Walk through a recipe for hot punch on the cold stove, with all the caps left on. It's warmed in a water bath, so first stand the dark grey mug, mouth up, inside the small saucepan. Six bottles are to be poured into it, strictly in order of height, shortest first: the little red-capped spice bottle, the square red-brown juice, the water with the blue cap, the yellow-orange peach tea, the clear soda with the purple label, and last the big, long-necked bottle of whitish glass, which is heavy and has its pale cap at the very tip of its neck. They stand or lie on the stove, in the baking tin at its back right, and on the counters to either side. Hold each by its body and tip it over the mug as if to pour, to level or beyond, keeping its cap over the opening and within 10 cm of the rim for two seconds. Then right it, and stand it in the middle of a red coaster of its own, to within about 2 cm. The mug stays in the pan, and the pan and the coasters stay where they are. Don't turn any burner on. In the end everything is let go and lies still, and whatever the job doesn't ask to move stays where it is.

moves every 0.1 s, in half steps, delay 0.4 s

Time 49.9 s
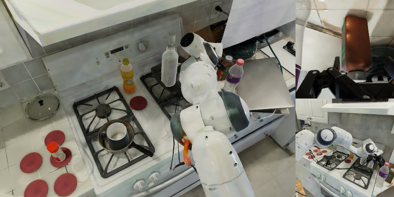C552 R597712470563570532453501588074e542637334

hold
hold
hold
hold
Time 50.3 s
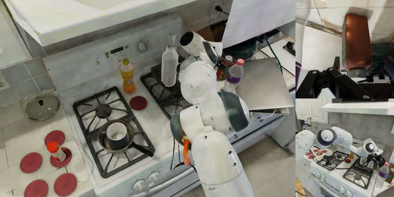C552 R597711470564570531455501589074e542637334

hold
hold
hold
R511508498
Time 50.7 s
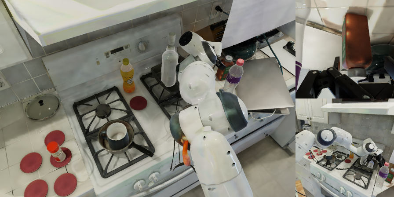C552 R597710470565569531456502590074e542638334

R521516500
R538538510
R556556521
R549550525
R542546533
R533540536503494501500
R524534537504494502500
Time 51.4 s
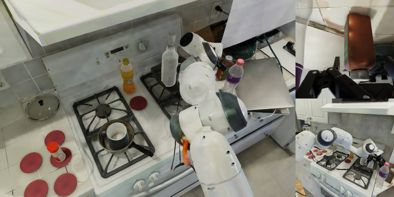C552 R599713469566569529457503590074e542639335

R523530535504494502500
R521526532502494503500
R519522528502494503500
R514516524502494503500
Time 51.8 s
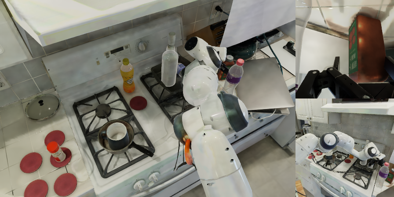C552 R606719470567569528458503591074e545644338

R509512520502494503500
R505510516500494504500
R504508514500494504500
R504508514500494504500
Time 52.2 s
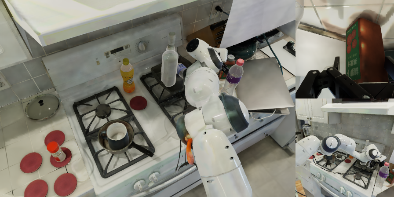C552 R609722473567568529458503591074e548648339

R504506514500494504500
R503504512500494504460
R502502511501494502460
R500502504500496500460
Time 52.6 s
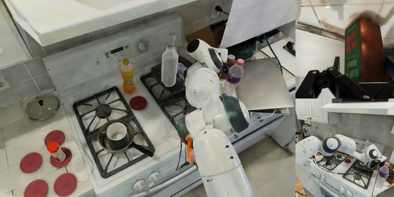C552 R609723473567568529458503591074e549650340

R500502500497498499460
R499502498497500499460
R499502498499500498460
R501500497499502498465
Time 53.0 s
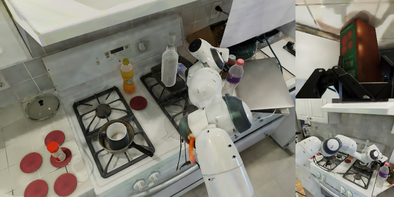C552 R610723475565569531456501590058e550650340

R504502495499502498474
R508506490499502498483
R514508487497504499491
R514506487
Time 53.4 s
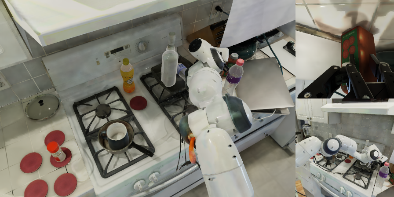C552 R609723476565569532455501589022e550650340

R511502491
R507498492
R505496493
R505496493
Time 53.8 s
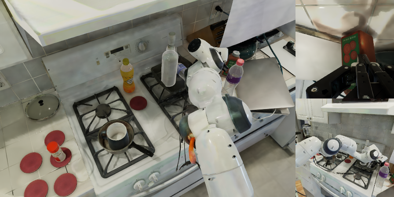C552 R609724476565569532455501589000e550651340

R503496494
R502496496
R495478496
R486460496
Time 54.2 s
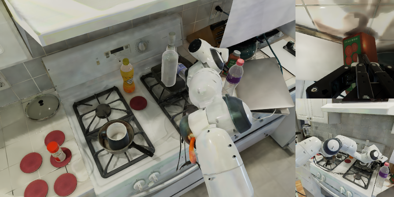C552 R609724476565569531455501589000e551651341

R456438480499496498500
R427422462496492498500
R409422444491490496500
R403430429486488496500
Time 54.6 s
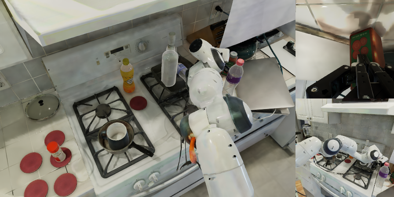C552 R611724475565569530456502590000e550650340

R411442420485488497500
R423450411484486496500
R432452408483486494500
R436454406481484495500
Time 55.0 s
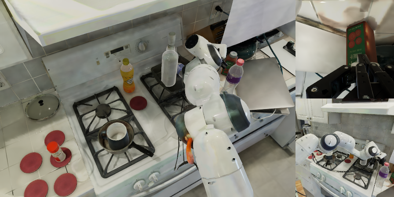C552 R603715473565569532454503589000e546643337

R435454404481482495500
R434454402481482495500
R434454402480482493500
R435454401478480494500
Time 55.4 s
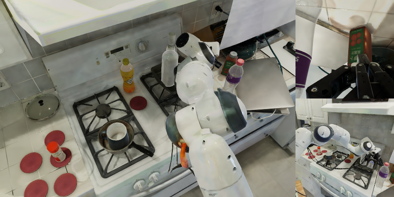C552 R592708464566569531449510585000e538631330

R435456401478478494500
R438456402479478496500
R438456402479476496500
R438456402479474496500
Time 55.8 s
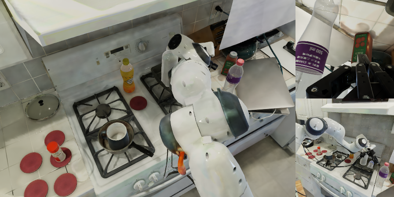C552 R583702453566569530443519580000e533621321

R437458405477474497500
R437460405477472497500
R437460407477470497500
R438460409478470499500
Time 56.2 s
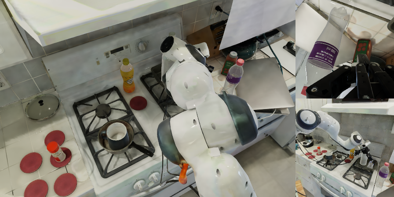C552 R575697442566569529437529572000e532611311

R435462408478468499500
R434464411479466500500
R432466412479466500500
R431470413479464500500
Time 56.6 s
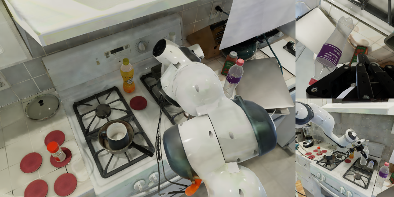C552 R566693430565571529430539560000e534603301

R427472415479464500500
R427472418481464499500
R424474422481464499500
R425476423483464498500
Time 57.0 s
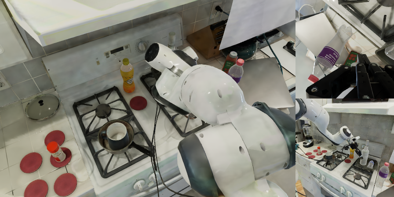C552 R556689417561573530423547542000e542595291

R425478428483464498500
R425482430484466496500
R426484432484468496500
R425484435484470493500
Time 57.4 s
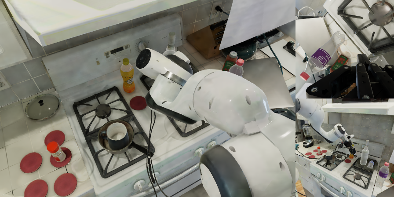C552 R546688408558575531418551526000e549591285

R424486438484474493500
R423488439483476491500
R421492440483478491500
R418496439482482492500
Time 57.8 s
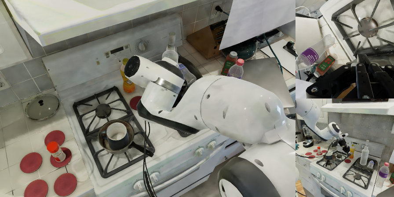C552 R535687397554578532417555508000e553589280

R417498442482484489500
R418498446481486488500
R414500453482488485500
R412502456481490483500
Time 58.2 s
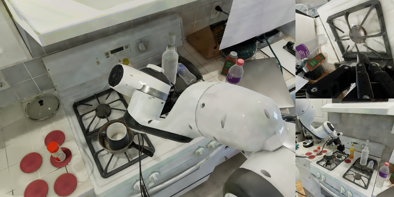C552 R522688387555578532420560491000e553589278

R410504460482490481500
R409506463480492477500
R407508464478492474500
R410508469479494473500
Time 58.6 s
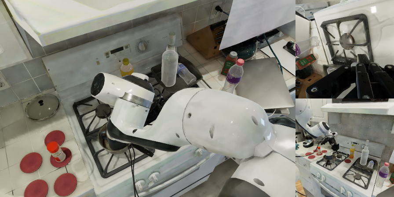C552 R512689378556578528424562480000e549589277

R410510474477494469500
R417510477476496467500
R429508486479498473500
R437510491479498473500
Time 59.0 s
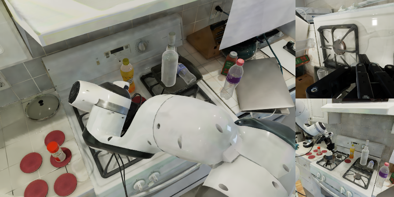C552 R501691369563574522432567469000e538592278

R443508494481500472500
R449506495482500473500
R454506501486500480500
R460508503486502480500
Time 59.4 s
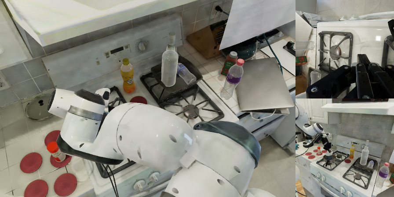C552 R492693363573567515444571458000e524599280

R465506504486502480500
R467506503484502481500
R468508505485502483500
R471510505484504481500
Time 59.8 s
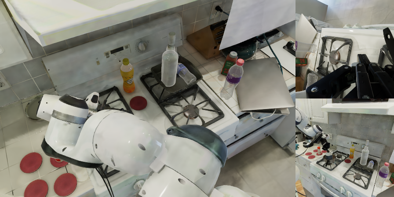C552 R487694360581558510454573450000e514607282

R474510506482504478500
R476510510483504480500
R477512511487504482500
R479510512491504489500
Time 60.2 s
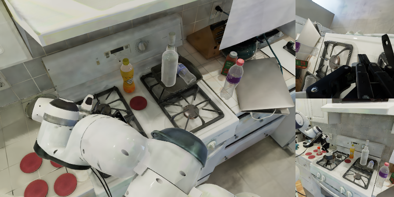C552 R485695359587549505461573444000e507614285

R481506511497504495500
R483502510
R483500507
R485500506
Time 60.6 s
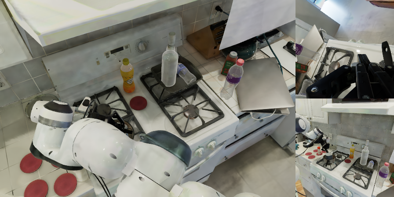C552 R484696358592540500469572438000e501622287

R485500506
R490502506
R493504504
R497504502
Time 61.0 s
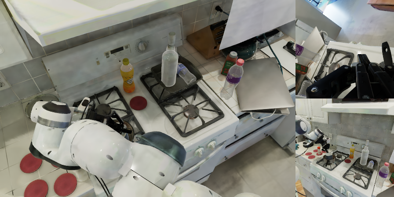C552 R484696359593537498470571437000e499626289

hold
hold
hold
hold
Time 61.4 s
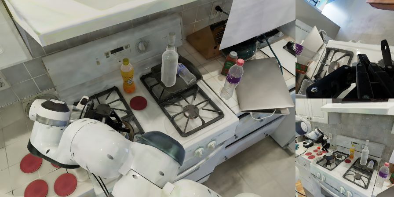C552 R482696360592539498469571437000e499627290

hold
R507498500509502504540
R513498502518502508540
R537498511531506514540
R561498518540508521540
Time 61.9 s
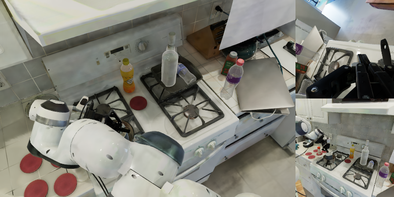C552 R482697360592538498469571437000e499627290

R589494522543512526540
R607488521544512528540
R594488510532508523540
R595492507529508522540
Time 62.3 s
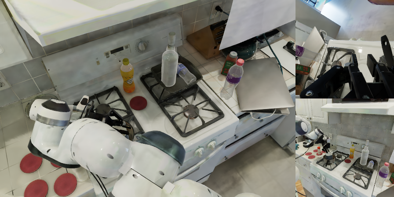C552 R483697361591541499465576445024e500625290

R597496508528508521532
R593498513529506518523
R601500518528508521514
R604500520529510522506
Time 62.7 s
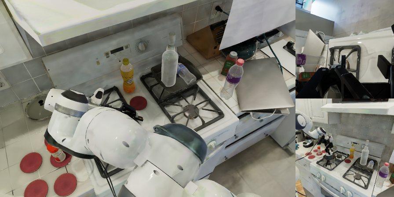C552 R495696366586552500451580466063e510613288

R602500519527510523500
R606498519527512523500
R605498517527512523500
R600500516527512523500
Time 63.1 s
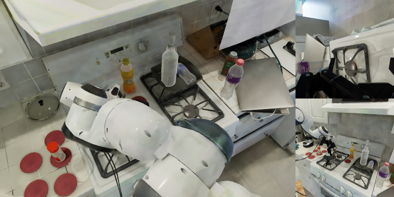C552 R505695369582557501444580479086e518605286

R600502516526512524500
R598504517526514524500
R595504516523514524500
R596504518523514524500
